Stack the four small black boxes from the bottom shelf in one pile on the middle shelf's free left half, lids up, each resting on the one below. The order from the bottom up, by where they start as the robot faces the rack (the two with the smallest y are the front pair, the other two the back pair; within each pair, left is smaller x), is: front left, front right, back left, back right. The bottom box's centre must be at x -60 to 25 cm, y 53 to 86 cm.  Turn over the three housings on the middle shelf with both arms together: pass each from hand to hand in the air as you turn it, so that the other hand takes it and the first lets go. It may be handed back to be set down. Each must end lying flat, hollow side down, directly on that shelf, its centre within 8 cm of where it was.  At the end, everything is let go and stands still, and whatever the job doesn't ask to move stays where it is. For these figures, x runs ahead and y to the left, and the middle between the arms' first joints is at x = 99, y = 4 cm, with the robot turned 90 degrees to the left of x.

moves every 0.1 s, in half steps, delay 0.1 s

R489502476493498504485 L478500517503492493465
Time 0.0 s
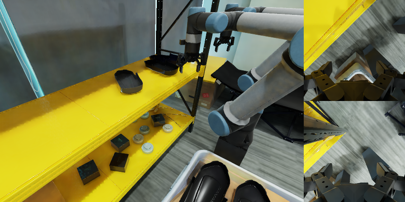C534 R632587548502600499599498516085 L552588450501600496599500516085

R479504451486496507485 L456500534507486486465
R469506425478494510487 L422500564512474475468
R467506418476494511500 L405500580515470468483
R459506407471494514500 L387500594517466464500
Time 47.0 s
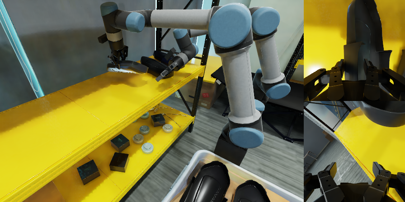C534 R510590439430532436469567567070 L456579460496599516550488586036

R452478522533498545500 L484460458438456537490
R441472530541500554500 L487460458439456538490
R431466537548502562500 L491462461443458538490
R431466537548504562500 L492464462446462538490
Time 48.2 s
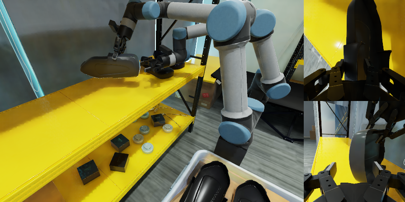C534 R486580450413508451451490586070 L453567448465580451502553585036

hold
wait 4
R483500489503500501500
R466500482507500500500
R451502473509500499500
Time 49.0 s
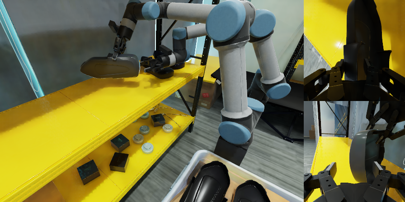C534 R484580449413509451451489586070 L453568448466580451503553585036

R448506472509500496500
R452508474508500497500
R458508477508500497500
R474508486504500499460
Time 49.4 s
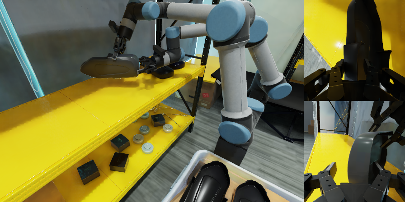C534 R475580444413513452451484585070 L453568448466580451503553585036

R486508493502500499460
R496508498500500500460
R497508499499500498460
R499506498499500498463
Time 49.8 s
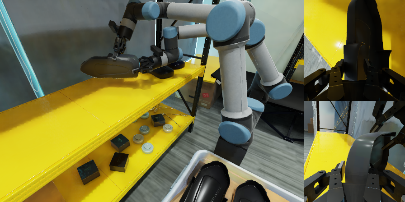C534 R474580444413513453451483585030 L453568448466580450503554584037

R498506497499500498470
R499506496500500500470
R499506496500500500470
R501504497
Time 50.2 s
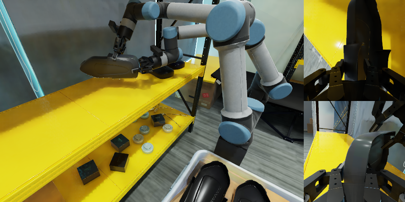C534 R473580444413513453451483586030 L453568448466580451502553584036

R501504497
R501504497
R501502497
hold
R501502497
hold
R501502497
R501502497
R501502497
R501502497
R501502497
R501502497
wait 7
R501502497 L500500500500500500525
L500500500500500500525
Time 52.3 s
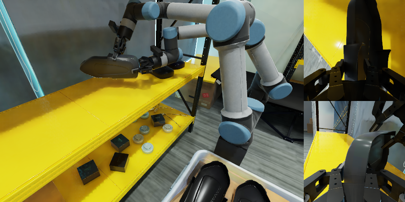C534 R473580444413513453451483586030 L453568448466580451503553584036

L500500500500500500525
L500500500500500500518
R498502501500500500473 L500500500500500500505
R499502503500500500473
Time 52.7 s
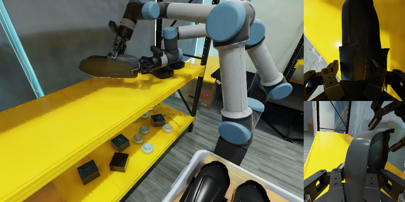C534 R474581443413513452451484585027 L453568448466580451503553584062

R499500503500500500473
hold
R498498504
R498498504
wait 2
L510474515
L521448532
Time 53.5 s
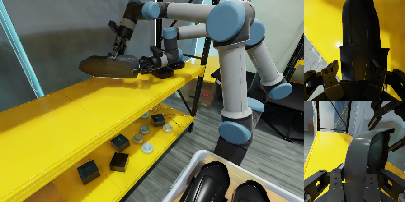C534 R473581443413513452451484585027 L453568448466580451503553584062

R500492507486510497490 L528432542500500500488
R500486514471520496490 L528436539502500499488
R502478525446534495490 L537450512511500495490
R504470528435540496490 L544460487522502493500
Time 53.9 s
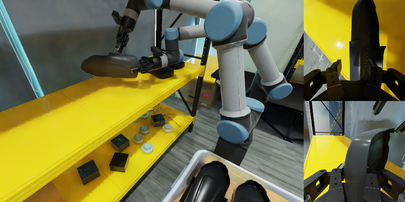C534 R473580446409509460460498592027 L458555455466581452503552585050

R511466531424540498490 L566468451536504486500
R514464532422538502490 L580466432543506481500
R519468533420534506490 L588488408545504477500
R521470534418534507490 L587508399543504478500
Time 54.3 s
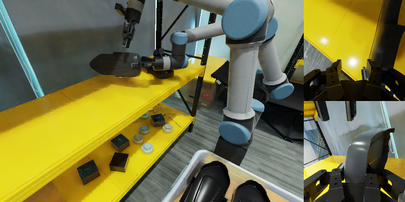C534 R474575452401495484483544588027 L471551445475593474511529595050

R525476534417530509490 L575544390542500479500
R527478533415528513490 L567564388540496481500
R529482533416526518490 L549592390537492483500
R531484532417524519490 L542600393533490485500
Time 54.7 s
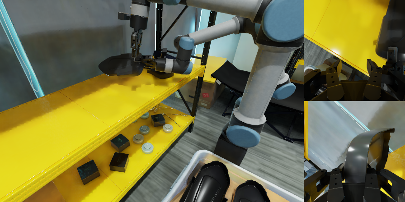C534 R478573459401486508492582557027 L483561426487599499511503599050

R533490531422522521490 L529612396531488489500
R532494529425518521490 L524616400529486490500
R524494522441514520490 L518622404529484490500
R520496516455510516490 L514622406529484490500
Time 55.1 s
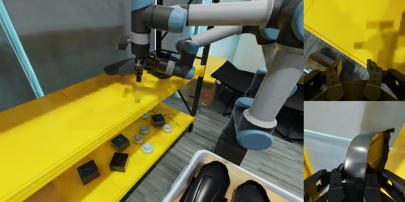C534 R483573465406482528486598515027 L487582409494598517503483599050

R512496504479506509490 L511626408527482489500
R507500500491502504490 L511628408527482489500
R502500496 L511630411527482489500
R502502496 L511632411528482491500
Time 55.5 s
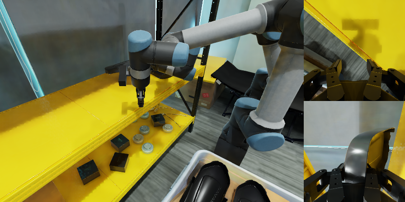C534 R484572466407481532482598507027 L489602395497595531492469595050

L510632414526482492500
L510630414525482491500
L509624417523482492500
L510618421523484492500
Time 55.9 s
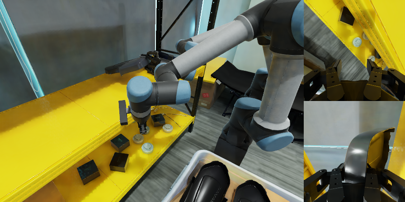C534 R484572466407481532482598506027 L490627378497588548479453586050

L509592438518486495500
L508570454514490496500
L505534475506494498500
L504516488
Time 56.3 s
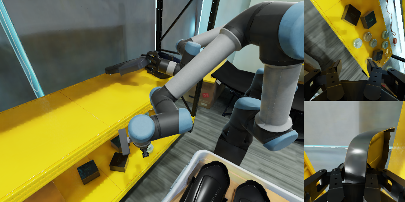C534 R484573466407481532482598506027 L491640369496583555473446580050

hold
hold
R499524496
R497550492501504502490
R496568491
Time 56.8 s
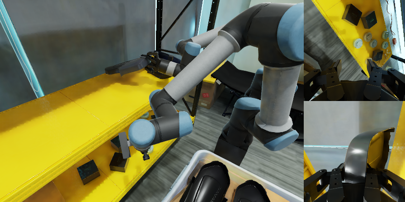C534 R484576465407480532482598506027 L491641369496583556472446579050

R496568491503506501490
R497546492502502499540
R497528495502502499540
R497512499500500500540
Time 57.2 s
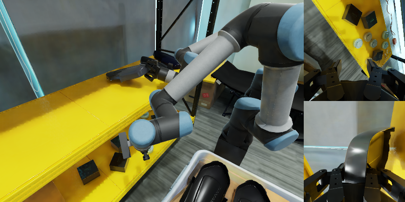C534 R484583464408479534481598508036 L491641369496583556472446579050

R498510501500500500540
R498522497496492483537
R494538492495484467525
R492550488491476453513
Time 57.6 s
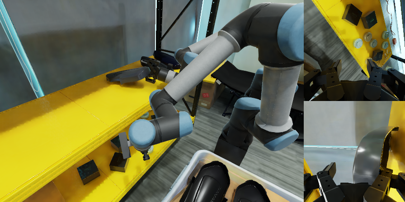C534 R484586463407485532486599506078 L491641369496583556472446579050

R491548489491472451500
R492548488489472447500
R492546488489472447500
R493542490489476455500
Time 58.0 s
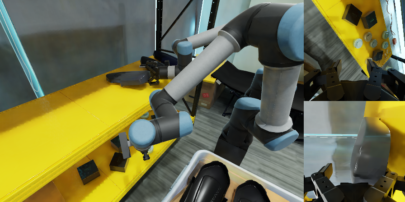C534 R483596460403521513521598500085 L491641369496583556472446579050

R496540493491478461500
R531526489496488479500
R563516487498494489500
R581506484
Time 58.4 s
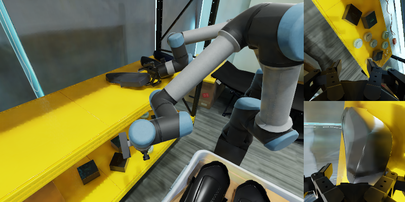C534 R488601457407537503537593499085 L491641369496583556472446579050

R570500487
R542498491
R518498498
hold
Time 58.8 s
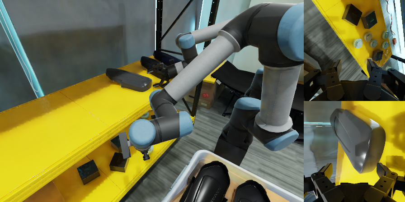C534 R497601456407538503538593499085 L491641369496583556472446579050

hold
hold
R522476500 L500500500500500500520
R542454498 L502500499500500500520
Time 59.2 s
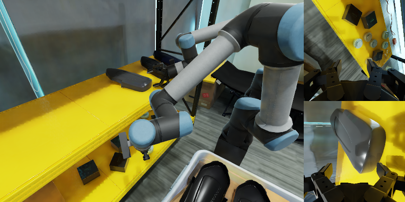C534 R497601456407538503538593499085 L491641369496583556472446579051

R586456524486506493500 L502500499500500500518
R614480552471510486500 L502500499500500500505
R638496574458516480500
R639498575455516479500
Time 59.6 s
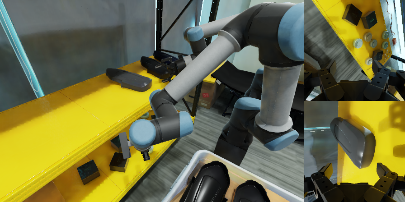C534 R513595461410543502542590487085 L491641368496583556472446579070

R639498575453518481500
R639498575453518481500
R641498574453522481500
R644498575453524481500
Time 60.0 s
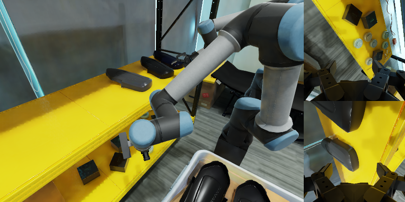C534 R538594475416554497550576458085 L491641368496583556472446579070

R644498575453526481500
R643498573452528482500
R641498572452532482500
R641498572450536483500
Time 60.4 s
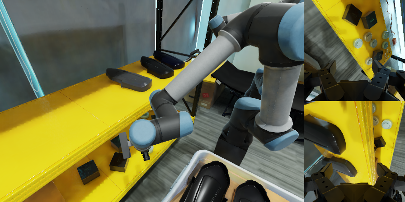C534 R567594489423563493547549427085 L491641368496583556472446579070

R643498573450542483500
R643498573448546484500
R632498568452550486500
R619498563453552488500
